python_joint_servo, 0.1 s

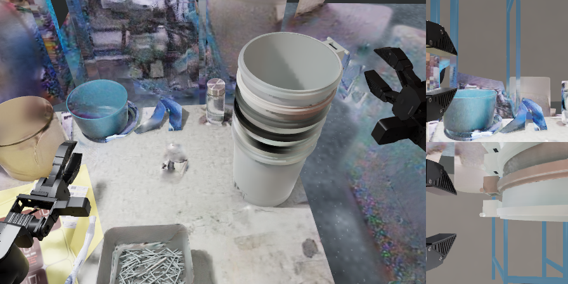R joints -37 -63 10 -85 20 -15 26, 683 -415 486, 96 27 0, 0 0 100, 59. L joints -12 55 -18 -99 -36 10 0, 645 350 214, 99 -13 0, 0 0 -100, 49. Camera 3 -5 975, 66 -3 -75, -2 -100 2
right.servo_j([-0.653, -1.096, 0.166, -1.483, 0.355, -0.258, 0.460])
right.gripper.move(0.059)
left.servo_j([-0.206, 0.966, -0.306, -1.734, -0.632, 0.169, 0.001])
left.gripper.move(0.049)

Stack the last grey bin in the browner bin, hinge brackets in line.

finish()
